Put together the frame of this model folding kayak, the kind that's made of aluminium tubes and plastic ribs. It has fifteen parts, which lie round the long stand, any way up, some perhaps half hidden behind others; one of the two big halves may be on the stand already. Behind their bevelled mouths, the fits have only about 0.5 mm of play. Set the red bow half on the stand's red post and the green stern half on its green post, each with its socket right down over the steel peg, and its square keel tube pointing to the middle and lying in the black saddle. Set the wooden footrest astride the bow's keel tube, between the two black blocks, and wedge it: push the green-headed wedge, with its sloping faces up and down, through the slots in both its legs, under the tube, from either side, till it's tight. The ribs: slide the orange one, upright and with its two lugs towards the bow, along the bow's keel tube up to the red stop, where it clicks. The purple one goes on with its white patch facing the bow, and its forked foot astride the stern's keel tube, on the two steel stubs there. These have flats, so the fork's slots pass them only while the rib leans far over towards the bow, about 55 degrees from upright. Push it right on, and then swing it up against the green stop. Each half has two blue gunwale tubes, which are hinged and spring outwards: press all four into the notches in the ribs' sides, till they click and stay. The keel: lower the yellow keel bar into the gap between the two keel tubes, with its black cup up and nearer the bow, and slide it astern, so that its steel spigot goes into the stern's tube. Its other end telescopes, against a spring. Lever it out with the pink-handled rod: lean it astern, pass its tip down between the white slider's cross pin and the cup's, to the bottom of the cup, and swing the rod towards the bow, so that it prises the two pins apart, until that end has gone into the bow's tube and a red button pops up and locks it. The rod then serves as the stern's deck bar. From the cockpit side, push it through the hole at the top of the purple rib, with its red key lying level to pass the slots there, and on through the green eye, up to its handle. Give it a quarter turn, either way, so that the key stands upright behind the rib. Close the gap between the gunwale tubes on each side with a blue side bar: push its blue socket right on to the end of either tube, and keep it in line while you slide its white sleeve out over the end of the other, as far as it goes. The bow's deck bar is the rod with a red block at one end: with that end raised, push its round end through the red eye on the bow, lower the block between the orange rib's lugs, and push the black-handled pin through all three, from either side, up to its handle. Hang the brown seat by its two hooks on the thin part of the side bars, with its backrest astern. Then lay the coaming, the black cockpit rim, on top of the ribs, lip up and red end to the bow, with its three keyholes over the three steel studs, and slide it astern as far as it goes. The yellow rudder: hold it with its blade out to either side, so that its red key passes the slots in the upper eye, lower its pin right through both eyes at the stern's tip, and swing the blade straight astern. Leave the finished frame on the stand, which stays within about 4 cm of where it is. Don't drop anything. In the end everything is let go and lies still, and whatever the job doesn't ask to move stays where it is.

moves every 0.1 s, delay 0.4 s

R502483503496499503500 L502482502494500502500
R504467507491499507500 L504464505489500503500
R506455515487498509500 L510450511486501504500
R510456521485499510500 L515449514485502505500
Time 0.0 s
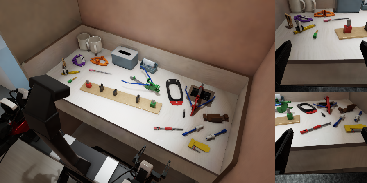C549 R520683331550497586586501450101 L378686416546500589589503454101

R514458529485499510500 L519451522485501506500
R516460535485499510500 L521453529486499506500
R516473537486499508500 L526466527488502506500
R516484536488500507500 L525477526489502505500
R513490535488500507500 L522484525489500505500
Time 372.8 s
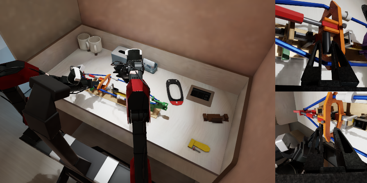C549 R469672434440560553556579474015 L444688435560548564578450464012

L500500500500500500490
hold
hold
hold
R514503495499503497500 L500500500500500500514
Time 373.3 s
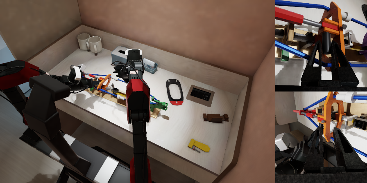C549 R469672434440560553556579474015 L445688435561549563578450464012

R528506490497507494500 L500500500500500500513
R530505489497508495500 L500500501500500500510
R529502487497508495500 L496497496
R531504486496509493500 L492494492
R534505486496510493500 L490491489
R535505485496510493500 L488487493499499500500
R536505485496510493500 L486486497498498501500
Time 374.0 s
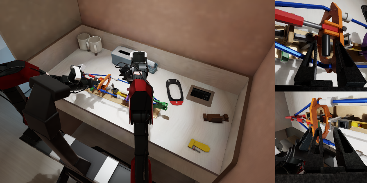C549 R479675431450567555558573465015 L445688435560548563578450464024

R535504486496509493500 L487483500497497500500
R535505486496509493500 L485481508496494500500
R535506485496510493500 L483481516495493501500
R535506485496510493500 L483480520494492501500
R534506486496510493500 L482480524493491502500
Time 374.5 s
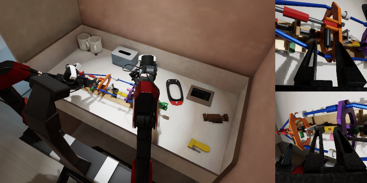C549 R497679425468576557559563450015 L439683433558551564580450467024

R535506486496510493500 L482481528492490503500
R534507485496509494500 L483481530493490503500
R535506485496510494500 L485485528493491503500
R536506486496510493500 L486486525494491502500
R535506487496510493500 L486486523494492502500
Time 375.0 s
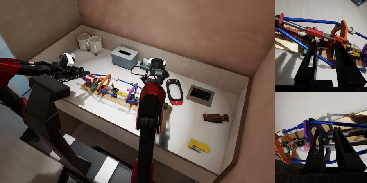C549 R515682419488582556556552436015 L430674442547560565586451483024

R535507487496510493500 L490490517495494502500
R535508487496510493500 L493492513497496501500
R534508487496509493500 L494495509497497501500
R535507487496509493500 L496497505
R535507487495510493500 L499499501
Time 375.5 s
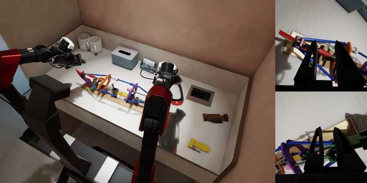C549 R531685413506586551550542424015 L424669453536568564589454499024

R535508487495510494500
R535509488496510494500
R536509487496510493500
R535507488496510493500
R535508488496510494500
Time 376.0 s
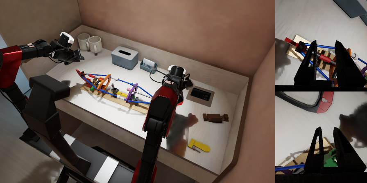C549 R549689406526587541540529413015 L422667456533570563589455504024

R536509488496510493500
R536507488496510493500
R534508488496509494500
R535508488496510493500
R536509488495510493500
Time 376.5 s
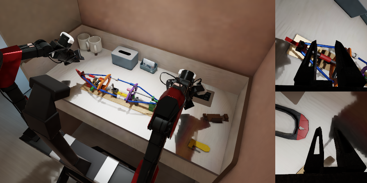C549 R565692401542586531528520406015 L422667456533571563589455504024

R535510489496509494500
R533511490496509495500
R528510490496508495500
R519508494498505497500
R515508497499503498500
